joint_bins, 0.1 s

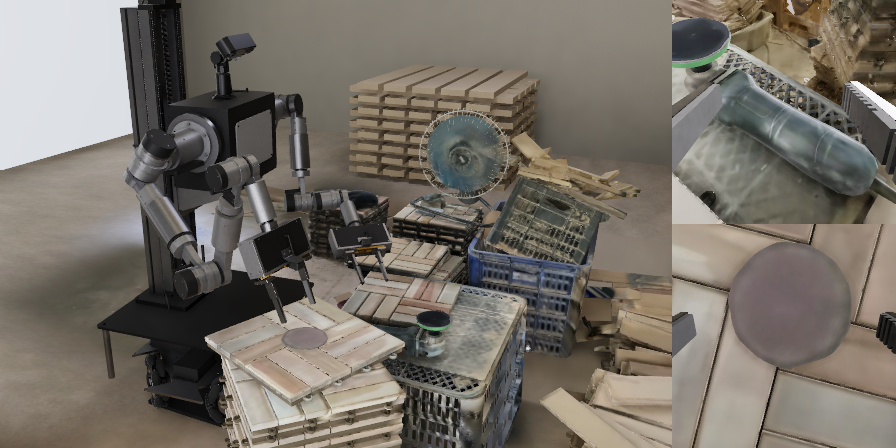R joints 145 -66 -71 -100 6 137 -11, 434 -515 271, 36 -8 -93, -24 -97 -1, 92. L joints -99 -103 146 -92 4 46 -4, 475 -99 165, 53 -72 -46, -81 -59 -1, 60. Camera 943 -1676 918, -32 88 -34, 94 34 0

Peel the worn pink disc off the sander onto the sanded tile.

137 131 126 122 128 143 127 255 128 128 128 128 128 128 128 167
